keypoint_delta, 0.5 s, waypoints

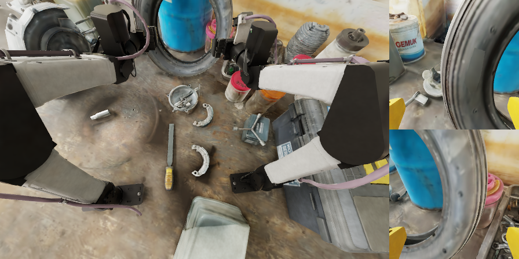R 149 333 494, -25 24 94, 97 4 24, 94. L -193 313 496, -2 21 98, 100 1 2, 94. Camera 542, 5 94 35, 100 -5 0

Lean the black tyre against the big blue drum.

R512441463503491509514492501 L509454462509500498500502502
